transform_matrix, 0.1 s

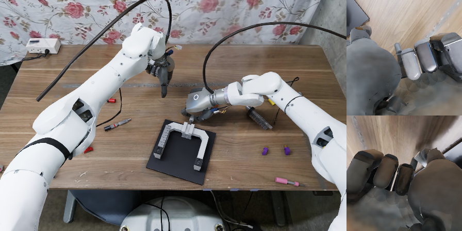R 570 -82 31, 21 2 -98, -49 -86 -13, 13, tips -47 -142 236, -47 -164 236, -18 -133 139, 0 -134 138, 15 -145 126. L 632 37 119, -41 27 -87, 90 0 -43, 55, tips -68 131 222, -70 199 222, -27 150 121, -12 153 121, 8 162 108. Camera 32 1 866, 55 -1 -84, -1 -100 0
right matrix: 0.845 -0.493 0.207 0.570 -0.509 -0.861 0.024 -0.082 0.167 -0.126 -0.978 0.031; gripper: 0.013; thumb: -0.047 -0.142 0.236; index: -0.047 -0.164 0.236; middle: -0.018 -0.133 0.139; ring: 0.000 -0.134 0.138; little: 0.015 -0.145 0.126
left matrix: 0.113 0.903 -0.414 0.632 0.962 0.004 0.273 0.037 0.248 -0.429 -0.869 0.119; gripper: 0.055; thumb: -0.068 0.131 0.222; index: -0.070 0.199 0.222; middle: -0.027 0.150 0.121; ring: -0.012 0.153 0.121; little: 0.008 0.162 0.108

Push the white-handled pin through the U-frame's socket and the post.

right matrix: 0.844 -0.494 0.208 0.568 -0.510 -0.860 0.025 -0.082 0.166 -0.127 -0.978 0.031; gripper: 0.000
left matrix: 0.113 0.903 -0.414 0.633 0.962 0.005 0.273 0.037 0.249 -0.429 -0.868 0.120; gripper: 0.058; thumb: -0.068 0.132 0.222; index: -0.069 0.198 0.222
